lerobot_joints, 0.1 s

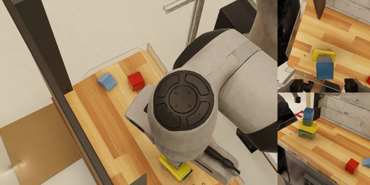R joints 12 -16 5 -174 3 150 37, 264 76 149, -13 -4 -99, 39 -92 -1, 56. Camera 432 216 851, -20 -35 -91, -87 50 0
{"j1.pos": 11.8, "j2.pos": -16.2, "j3.pos": 5.3, "j4.pos": -173.5, "j5.pos": 2.7, "j6.pos": 149.5, "j7.pos": 36.6, "grip.pos": 71}

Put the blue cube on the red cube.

{"j1.pos": 11.2, "j2.pos": -13.5, "j3.pos": 6.2, "j4.pos": -172.4, "j5.pos": 1.8, "j6.pos": 150.8, "j7.pos": 38.3, "grip.pos": 78}
